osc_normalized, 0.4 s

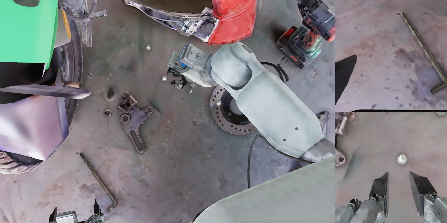R 448 -74 61, 31 35 -89, 74 -68 -1, 25. L 211 283 101, 70 -11 -71, -15 -99 0, 100. Camera 117 67 1201, 21 -8 -97, -35 -94 0

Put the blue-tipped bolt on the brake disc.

[0.048, 0.054, -0.007, -0.008, -0.011, 0.010, 0.49, 0.000, 0.000, 0.000, 0.000, 0.000, 0.000, -1.00]
